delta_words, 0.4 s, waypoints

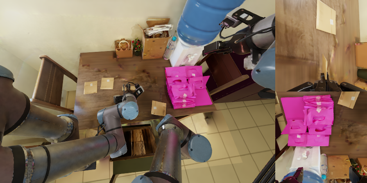R 333 326 331, -2 87 49, -100 2 -8, 88. L -44 687 320, -8 71 70, -4 -70 71, 1. Camera 769, 3 91 41, 100 -3 0

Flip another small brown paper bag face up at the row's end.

R open 1 L left 64 up 2 away 90 tipaway 1 ccw 3 tipright 2 close 1
